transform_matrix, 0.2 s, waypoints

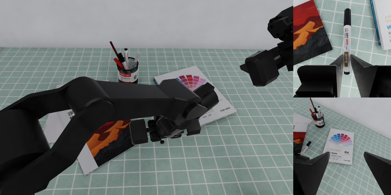R 314 -237 288, 69 20 -70, 42 -90 15, 73. L 264 -14 66, 38 8 -92, 13 -99 -3, 12. Camera -25 69 543, 67 -9 -73, -9 -100 4
right matrix: 0.595 0.415 0.688 0.314 0.395 -0.897 0.199 -0.237 0.700 0.154 -0.698 0.288; gripper: 0.073
left matrix: 0.916 0.133 0.378 0.264 0.113 -0.991 0.076 -0.014 0.385 -0.027 -0.923 0.066; gripper: 0.012

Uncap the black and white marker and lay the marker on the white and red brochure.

right matrix: 0.519 0.574 0.633 0.302 0.539 -0.795 0.278 -0.212 0.663 0.197 -0.722 0.262; gripper: 0.072
left matrix: 0.912 -0.134 0.389 0.266 -0.131 -0.991 -0.034 -0.005 0.390 -0.019 -0.921 0.079; gripper: 0.000
